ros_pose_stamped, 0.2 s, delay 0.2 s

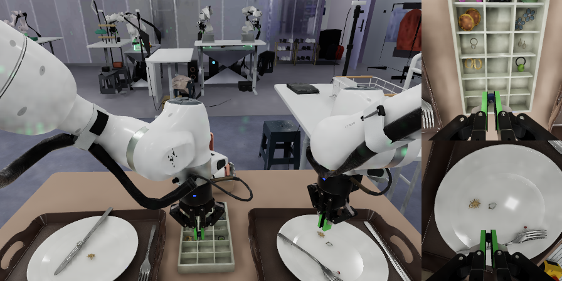R 422 -280 85, 1 0 -100, -90 -43 -1, 10. L 408 34 69, 2 -3 -100, 2 -100 3, 12. Camera -99 -4 572, 90 1 -44, 1 -100 -1
right_pose: {position: {x: 0.4224, y: -0.2803, z: 0.0850}, orientation: {x: -0.847, y: 0.532, z: -0.002, w: 0.002}}
right_gripper: {position: 0.0101}
left_pose: {position: {x: 0.4085, y: 0.0345, z: 0.0691}, orientation: {x: 1.000, y: 0.009, z: 0.009, w: 0.016}}
left_gripper: {position: 0.0122}

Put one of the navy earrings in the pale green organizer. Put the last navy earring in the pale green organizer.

right_pose: {position: {x: 0.4222, y: -0.2804, z: 0.0850}, orientation: {x: -0.846, y: 0.533, z: -0.002, w: 0.002}}
right_gripper: {position: 0.0000}
left_pose: {position: {x: 0.4094, y: -0.0161, z: 0.0534}, orientation: {x: 1.000, y: 0.016, z: -0.002, w: 0.003}}
left_gripper: {position: 0.0000}
